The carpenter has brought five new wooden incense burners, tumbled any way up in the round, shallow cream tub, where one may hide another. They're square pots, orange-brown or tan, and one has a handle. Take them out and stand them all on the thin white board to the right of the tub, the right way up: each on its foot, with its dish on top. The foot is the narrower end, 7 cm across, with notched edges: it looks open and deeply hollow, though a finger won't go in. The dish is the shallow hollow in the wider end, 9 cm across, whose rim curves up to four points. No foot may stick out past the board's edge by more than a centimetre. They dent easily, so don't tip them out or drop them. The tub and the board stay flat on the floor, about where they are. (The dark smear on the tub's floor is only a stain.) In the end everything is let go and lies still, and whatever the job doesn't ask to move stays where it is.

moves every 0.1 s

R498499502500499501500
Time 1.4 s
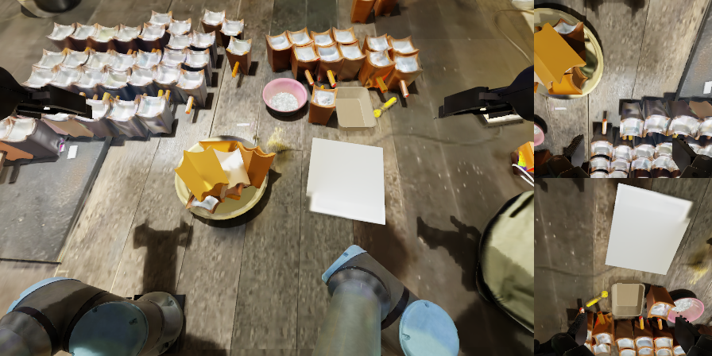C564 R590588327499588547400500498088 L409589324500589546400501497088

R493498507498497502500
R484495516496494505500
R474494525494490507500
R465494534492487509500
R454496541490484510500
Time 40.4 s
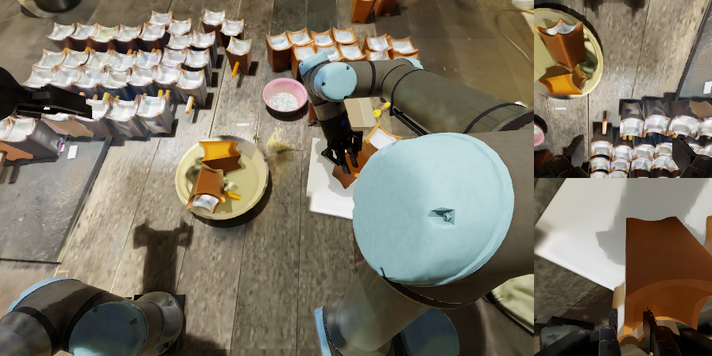C564 R564659334545570445581493558029 L409589324500589546400501497088

R500477499
R500485500
R500492500
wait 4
R498500500502500500500
R492502503505501499500
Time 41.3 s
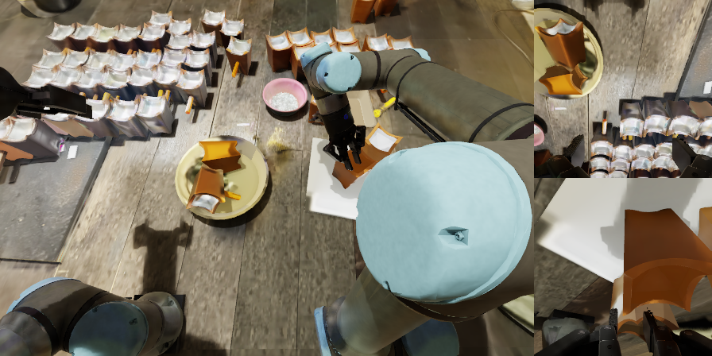C564 R564654334545571445581493558029 L409589324500589546400501497088

R482505506510502498500
R471508509515503497500
R461509511520504496500
R452509513524505497500
R443508513528506498500
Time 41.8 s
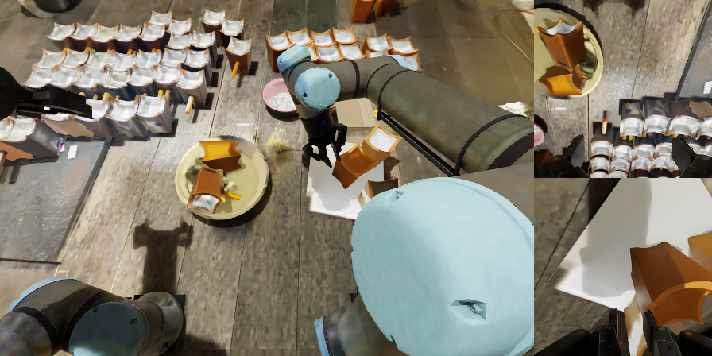C564 R551657338546580462583476550029 L409589324500589546400501497088

R434506512530508501500
R427503509532509503500
R420499506533510507500
R415495499534511511500
R411490493532512515500
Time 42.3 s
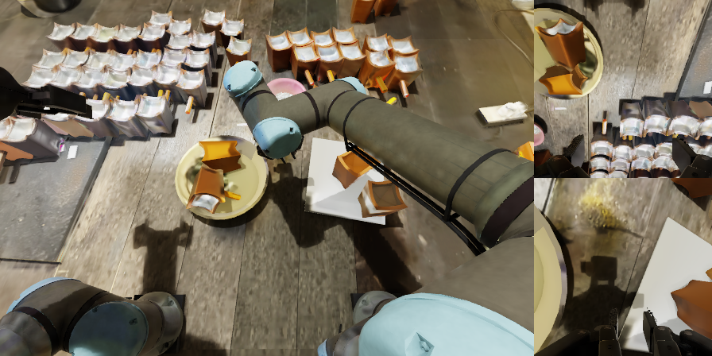C564 R513658341534594504592466518029 L409589324500589546400501497088

R410485486530512519500
R409479479527511522500
R412475471525511526500
R416472464521510527500
R423470459517509528500
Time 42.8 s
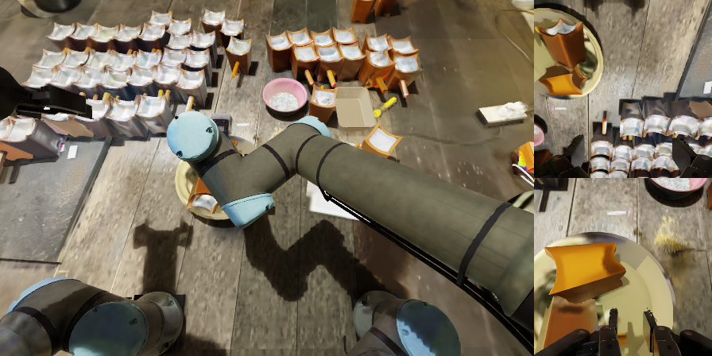C564 R474647330502592539600500493029 L409589324500589546400501497088

R431468456513507528500
R439468454510506528500
R449470454507505526500
R458473458505504522500
R468477464503503518500
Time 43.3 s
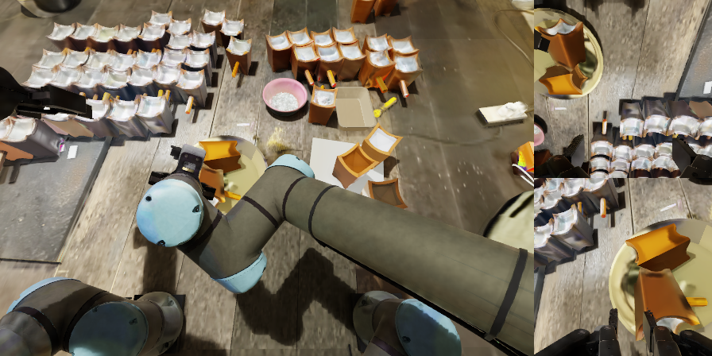C564 R449634310471581551591540487029 L409589324500589546400501497088

R477482472502502514500
R488489482500501509500
R495496492500500504500
R499500498
hold
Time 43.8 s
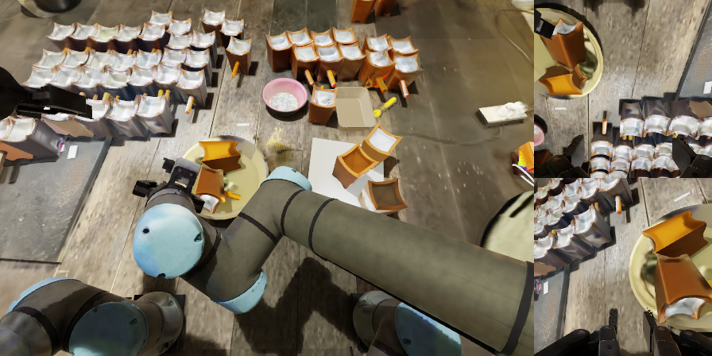C564 R444630304463577552586550487029 L409589324500589546400501497088

hold
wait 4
R499508501
R496529503
R495555504
R497575502
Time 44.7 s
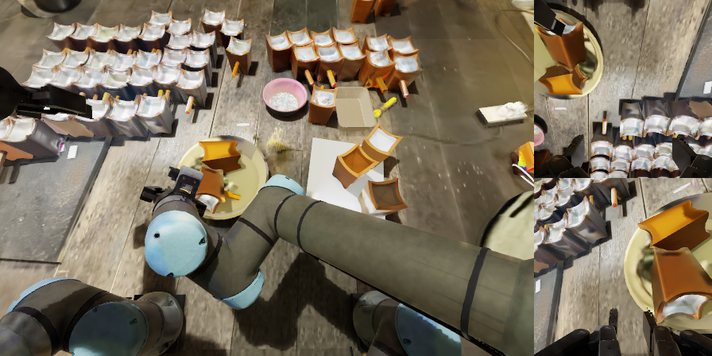C564 R443642305463577552586550487029 L409589324500589546400501497088

R501579499
R505569497
R505546497
R503521498
R501505500
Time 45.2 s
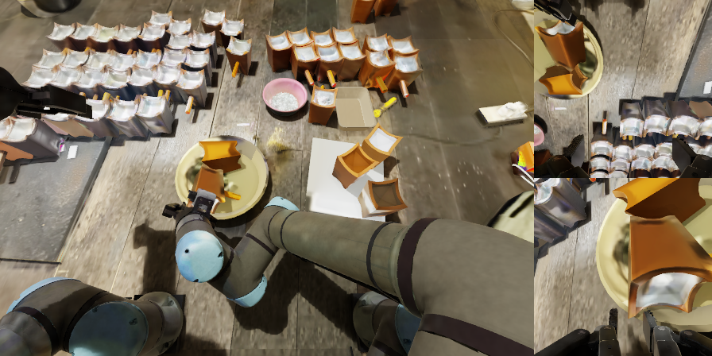C564 R445665304464577552586550487029 L409589324500589546400501497088

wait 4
R499503503
R499506506
R499508509
R499507509
R498507509
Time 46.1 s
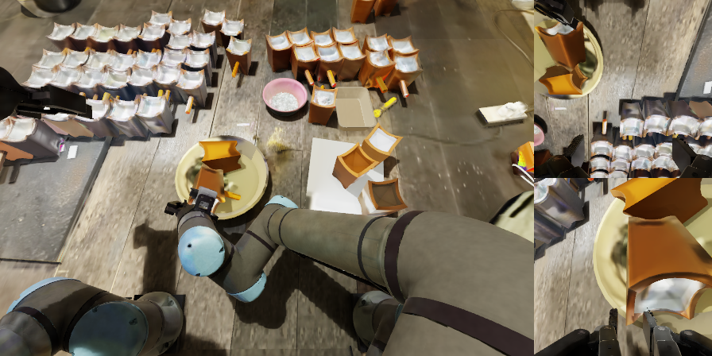C564 R444668307464577552586550487029 L409589324500589546400501497088

R498506509
R499505511
R500504511
R500504512
R499503511
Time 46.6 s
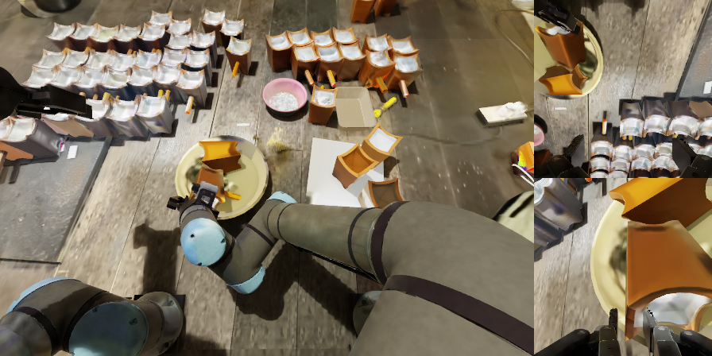C564 R444670311464577552586550487029 L409589324500589546400501497088

R499502510
R499502508
R500501505
R500501503
R500500501500500500472
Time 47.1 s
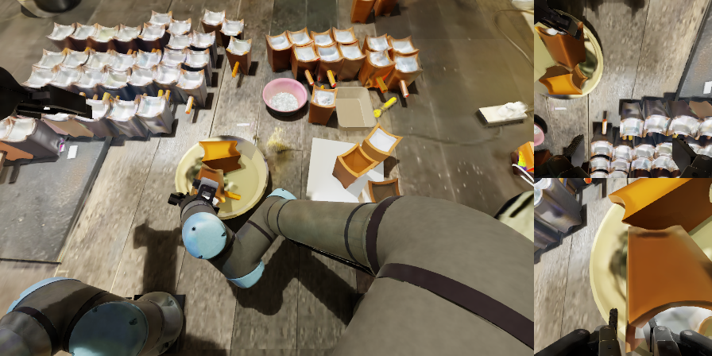C564 R444671314464577552586550487029 L409589324500589546400501497088

R500500501500500500472
R500500500500500500472
R500500500500500500487
R500500500500500500490
R500500500500500500490
R500500500500500500490
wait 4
R500494498
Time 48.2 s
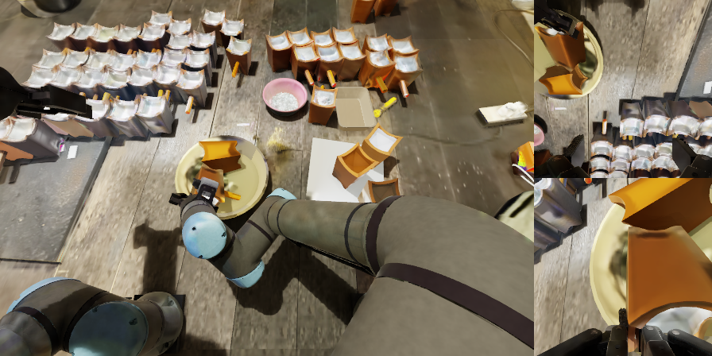C564 R444670314464577552586550487011 L409589324500589546400501497088

R500488497
R500477494
R499471492
R499463489
R499459488
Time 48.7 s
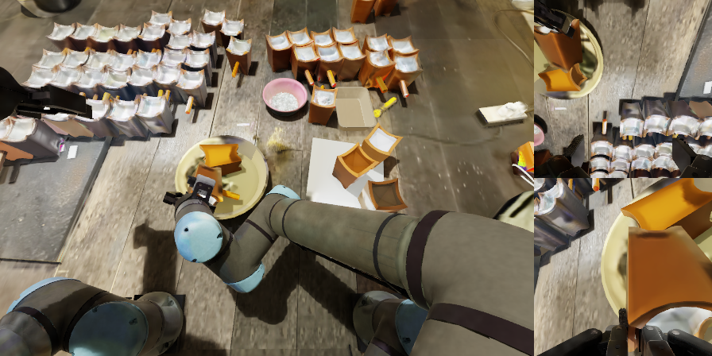C564 R444660311464577552586549487011 L409589324500589546400501497088

R505452494499501501490
R510448501499502502490
R525452513496506505490
R536459521494509507490
R546464527492512509490
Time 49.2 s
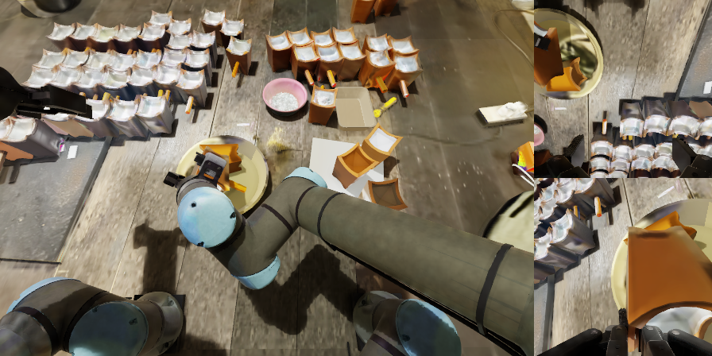C564 R454640314463578551581553477011 L409589324500589546400501497088

R546465527492512509490
R546466526492513510490
R546466527492513510490
R543468524492512509490
R539470523493510508490
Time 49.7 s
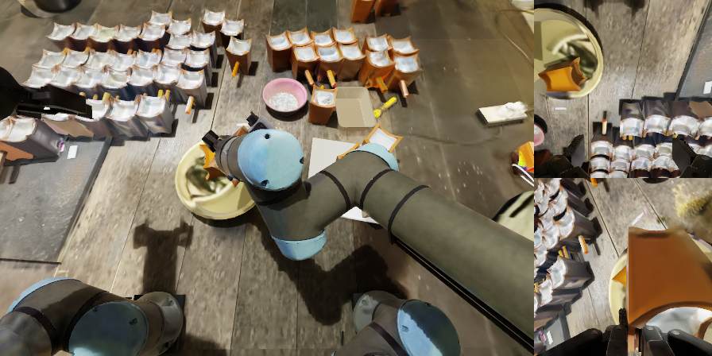C564 R474625326462579548567559455011 L409589324500589546400501497088

R530476518494508506490
R524481515496506505490
R513489507498503503490
R506494503
hold
